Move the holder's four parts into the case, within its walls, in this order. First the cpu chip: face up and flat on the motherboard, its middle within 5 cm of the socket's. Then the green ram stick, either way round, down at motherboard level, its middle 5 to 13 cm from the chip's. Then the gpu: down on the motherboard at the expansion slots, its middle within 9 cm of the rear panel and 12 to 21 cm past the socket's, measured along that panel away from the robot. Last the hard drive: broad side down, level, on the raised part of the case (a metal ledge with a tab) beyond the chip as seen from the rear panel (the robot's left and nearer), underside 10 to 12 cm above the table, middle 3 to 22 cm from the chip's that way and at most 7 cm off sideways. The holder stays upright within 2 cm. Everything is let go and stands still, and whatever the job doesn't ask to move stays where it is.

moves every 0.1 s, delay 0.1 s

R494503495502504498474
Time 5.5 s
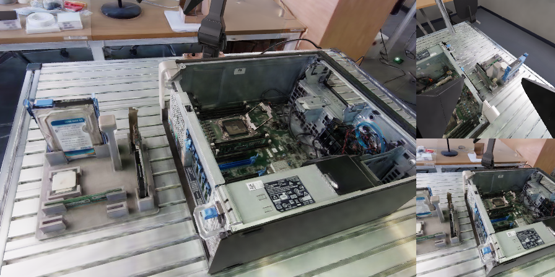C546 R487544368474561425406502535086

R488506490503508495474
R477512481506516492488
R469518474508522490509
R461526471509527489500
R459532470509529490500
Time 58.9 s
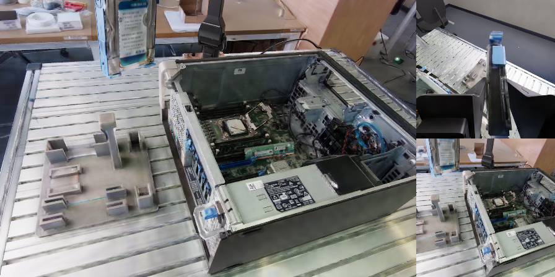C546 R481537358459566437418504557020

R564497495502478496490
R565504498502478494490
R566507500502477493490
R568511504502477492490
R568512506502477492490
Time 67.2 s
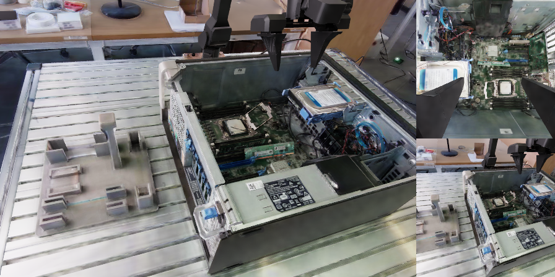C546 R555565365513591461405500469086

hold
hold
hold
hold
hold
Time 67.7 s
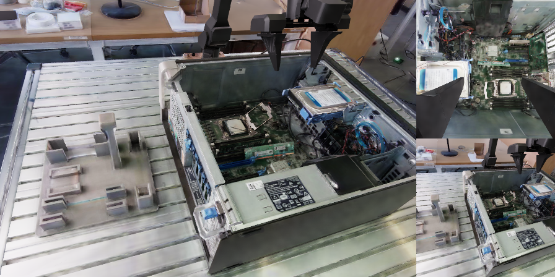C546 R555565365513591461405500469086

done
